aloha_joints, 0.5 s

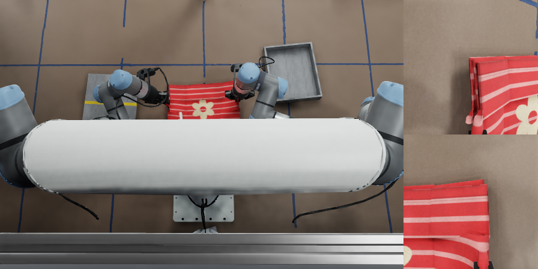R joints 30 -62 99 -83 110 67, 399 -158 57, 0 4 -100, 3 -100 -4, 12. L joints -33 -109 -89 -146 -121 -83, 392 166 52, 0 -51 -86, 3 -86 51, 12. Camera -155 -6 1602, 25 1 -97, -1 -100 -1
[-0.571, -1.911, -1.546, -2.547, -2.106, -1.452, 0.13, 0.517, -1.082, 1.730, -1.450, 1.912, 1.174, 0.13]

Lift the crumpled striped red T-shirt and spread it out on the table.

[-0.551, -1.970, -1.550, -2.468, -2.084, -1.450, 0.00, 0.559, -1.150, 1.831, -1.461, 1.955, 1.155, 0.00]
